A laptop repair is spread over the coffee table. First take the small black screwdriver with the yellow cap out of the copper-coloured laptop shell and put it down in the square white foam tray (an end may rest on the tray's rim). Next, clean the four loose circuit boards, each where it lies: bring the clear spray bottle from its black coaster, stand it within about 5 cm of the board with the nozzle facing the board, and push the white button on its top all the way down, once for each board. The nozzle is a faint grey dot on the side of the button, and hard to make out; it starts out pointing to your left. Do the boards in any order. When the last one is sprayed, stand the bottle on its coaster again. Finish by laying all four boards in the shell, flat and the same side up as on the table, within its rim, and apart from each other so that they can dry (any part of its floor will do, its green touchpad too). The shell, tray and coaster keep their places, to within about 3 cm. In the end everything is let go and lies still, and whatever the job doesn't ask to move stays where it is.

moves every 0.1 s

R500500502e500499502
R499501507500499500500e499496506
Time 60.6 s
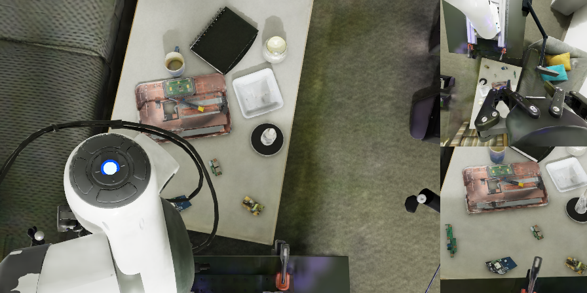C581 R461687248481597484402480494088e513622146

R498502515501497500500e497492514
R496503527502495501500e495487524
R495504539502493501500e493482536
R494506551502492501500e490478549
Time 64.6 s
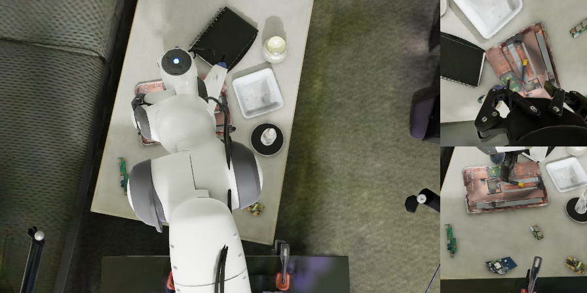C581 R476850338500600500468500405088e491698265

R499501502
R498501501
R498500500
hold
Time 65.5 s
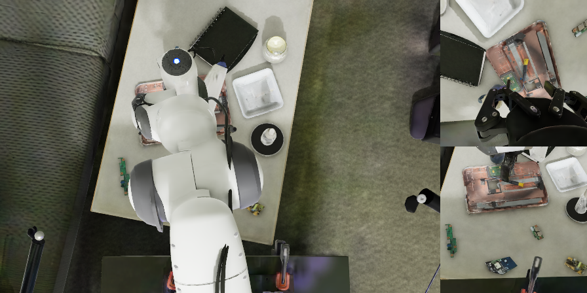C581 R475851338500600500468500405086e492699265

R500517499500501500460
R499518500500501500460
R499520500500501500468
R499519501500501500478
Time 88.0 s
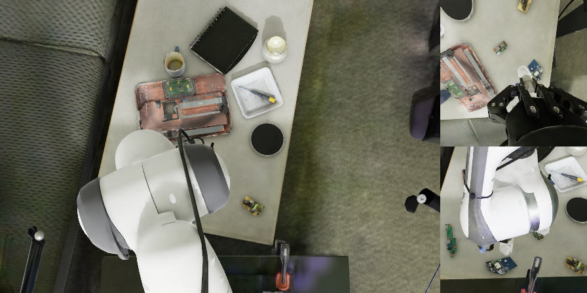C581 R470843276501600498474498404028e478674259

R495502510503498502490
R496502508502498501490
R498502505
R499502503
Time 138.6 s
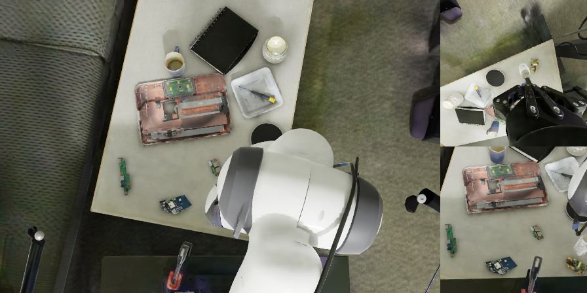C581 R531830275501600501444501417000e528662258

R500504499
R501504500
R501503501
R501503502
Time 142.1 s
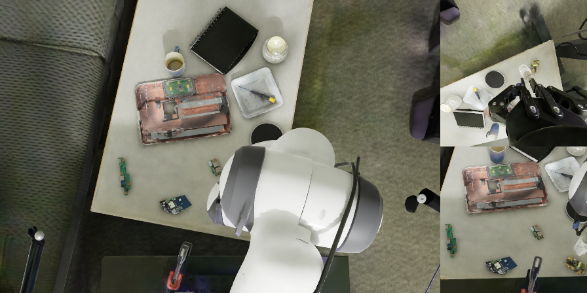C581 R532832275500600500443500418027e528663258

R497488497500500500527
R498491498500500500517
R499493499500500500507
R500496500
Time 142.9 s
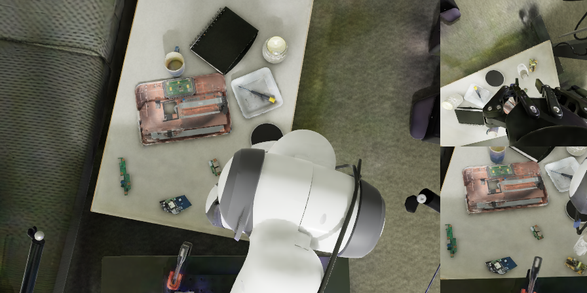C581 R531829274500600500443500418050e528661257

R500502501
R501502501
R501513502
R501522502
R501523502
R501529502
R501530502
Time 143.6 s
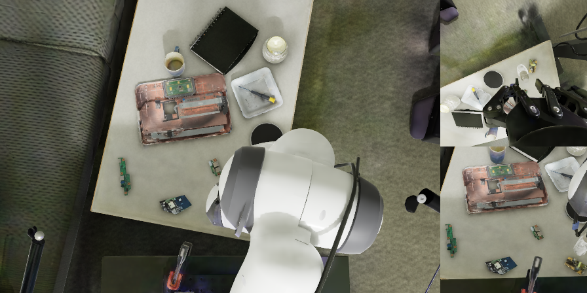C581 R531832274500600499443499418050e528664258

R501530503
R501526503
R502524504
R502521504
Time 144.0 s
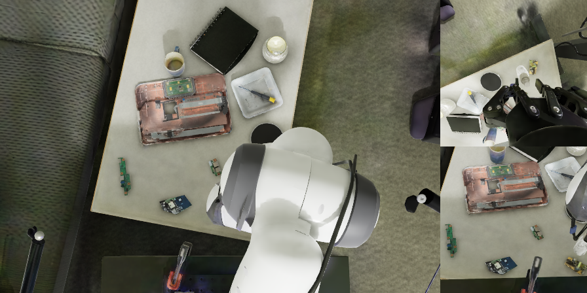C581 R531837274499600497443497418050e529668260

R502520505
R502518504
R502517504503500499500
R502517504503500499500
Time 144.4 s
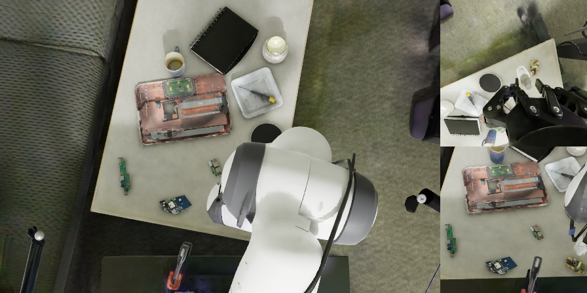C581 R531840274499600497443497418050e529671260

R502516504503500499500
R502515504503500499500
R502513504503500499500
R502512504503500499500
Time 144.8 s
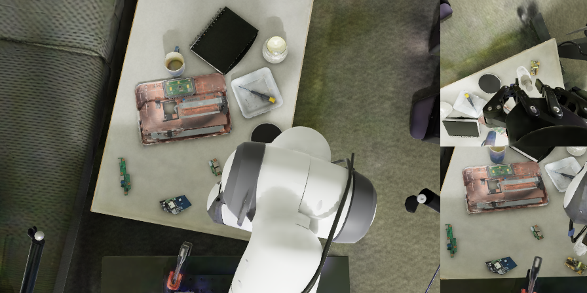C581 R531841274499600497443497418050e529673261

R502510503503500499500
R502510503503500499500
R502509503503500499500
R502509503503500499500
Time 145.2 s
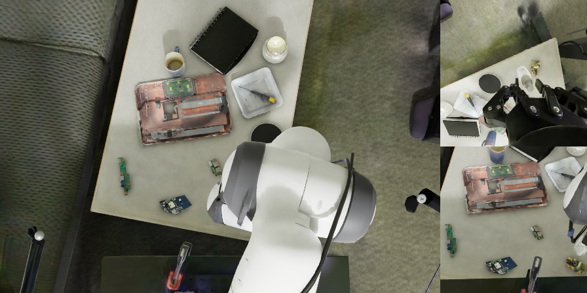C581 R531842274499600498443498418050e529674261

R502509502
R501507501
R501504501
hold
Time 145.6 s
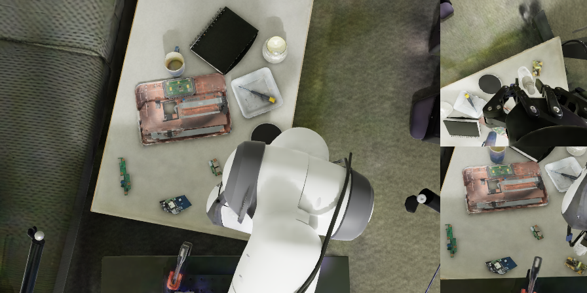C581 R531844274499600500443499418050e529676262

R502498501
R502497500
R501497500
R501497499
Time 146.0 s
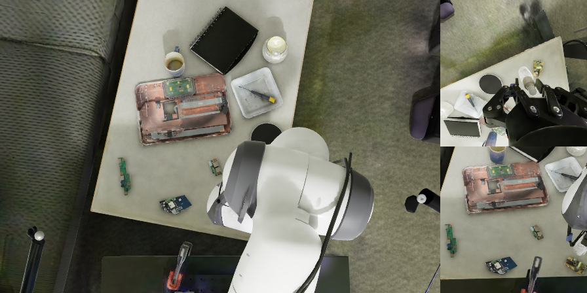C581 R531845275500600500443500418050e529677262

R500497499
R500497499
R500497499
R500497499
R500497499
R500497499500500500460
R499498499500500500460
R499498498500500500460
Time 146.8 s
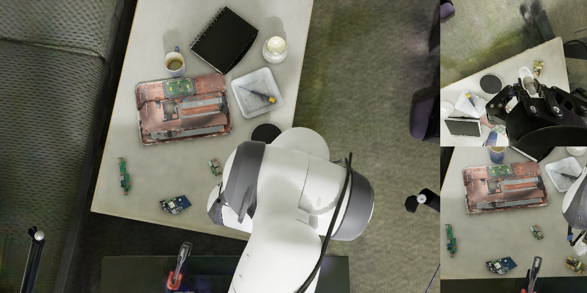C581 R531844275500600500443500418032e529676262

R499498498500500500464
R499499499500500500472
R500499500500500500472
R500499500500500500472
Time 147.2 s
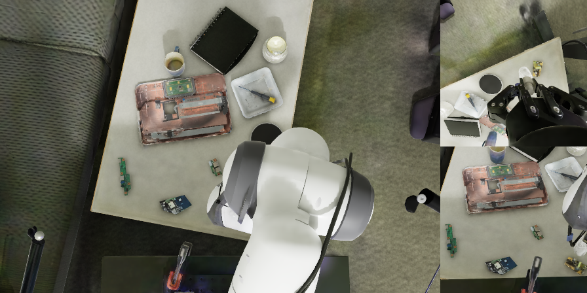C581 R531844275500600500443500418028e529676261

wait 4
R500491503
R501482506
R503480520
R505481532
R505485537
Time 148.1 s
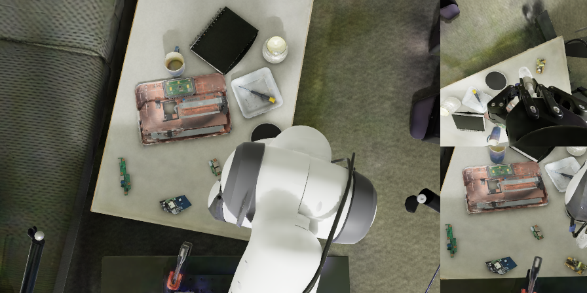C581 R532839280500600502443502418028e529671260

R506492543
R506498547
R507503549
R507506550
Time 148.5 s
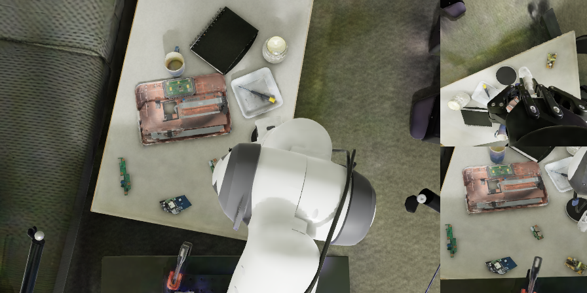C581 R535836293501600501444502417028e527668260

R506508548
R505510543
R503512531
R501516525
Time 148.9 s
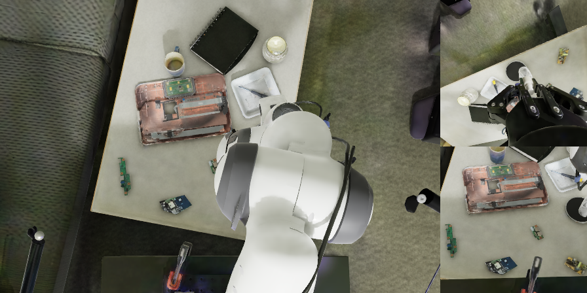C581 R537834305501600501444502417028e527669260

R501518521
R500519519
R500518516
R499519513
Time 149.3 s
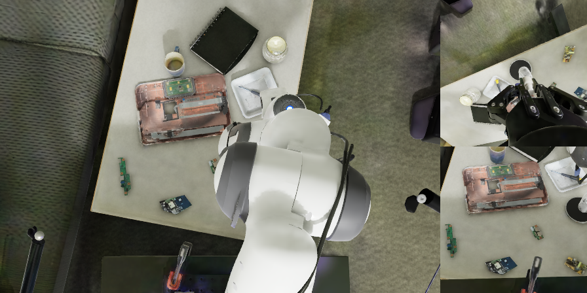C581 R537835309501600501444502417028e527671261

R499520511
R499521509
R498522507
R498522505
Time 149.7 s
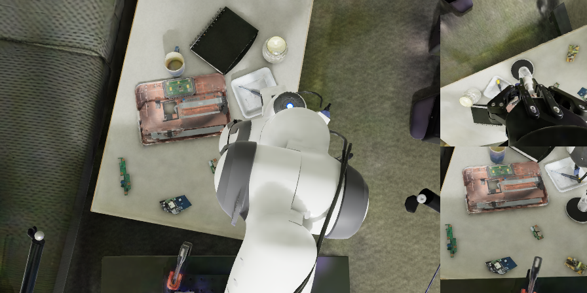C581 R538838311501600501444502417028e527674262

R498521504
R498519504
R498516504
R498514504
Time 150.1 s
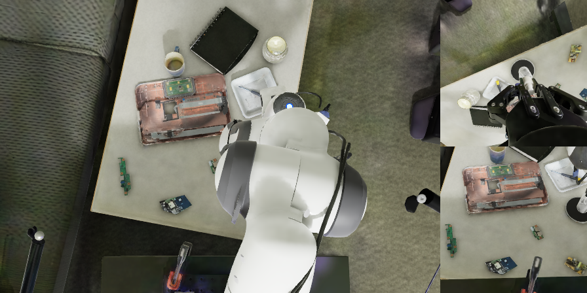C581 R538840311501600501444501417028e527676262

R497513503
R497512503
R497511502
R498508502
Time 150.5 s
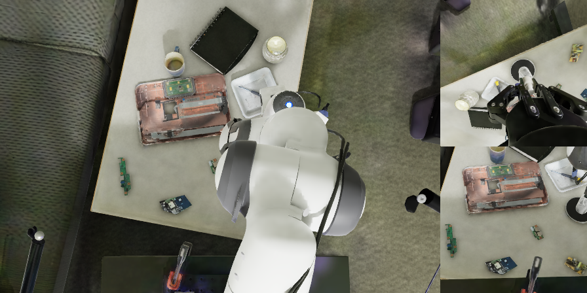C581 R537842312500600500444500417028e527678263

R499505501
hold
hold
hold
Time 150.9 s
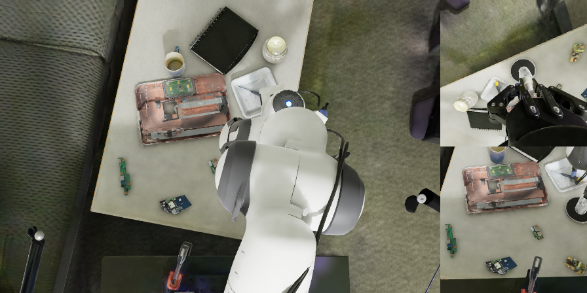C581 R537843312500600499444500417028e527679263

hold
R500500500500500500522
R500500500500500500522
R500500500500500500522
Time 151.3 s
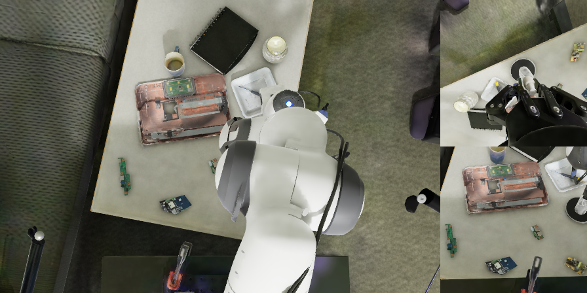C581 R537843312500600499443500418040e527679263

R500500500500499500514
R500499500500499500505
R500498500
R500498500
R500498500
R500498499
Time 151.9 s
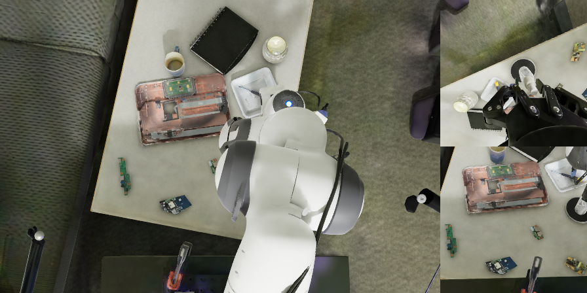C581 R537843312500600500443500418050e527679263

R500498499
R500498499
R500498499
R500485499
R500472499
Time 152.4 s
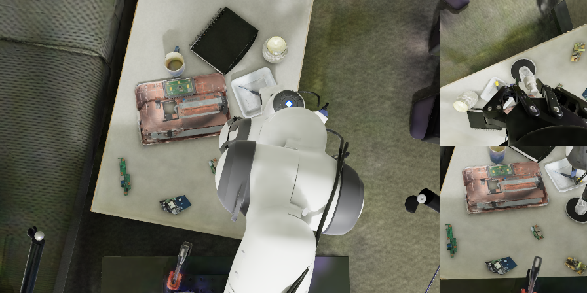C581 R537843313500600500444500417050e527678263

R498454491499501499500
R496439480
R492447463496503497514
R490459449495504496514
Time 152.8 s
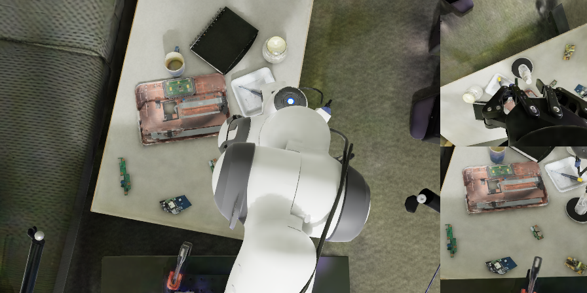C581 R537831311501600500443500418058e525668260

R488474440494505495510
R490484452496504495500
R492494455497505495500
R494501457498505494500
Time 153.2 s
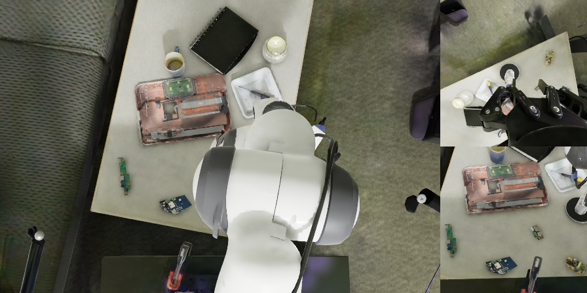C581 R533829296504600494442497419063e519662259

R495506454498506493500
R496504465499505494500
R496511468499505494500
R496519469499505494500
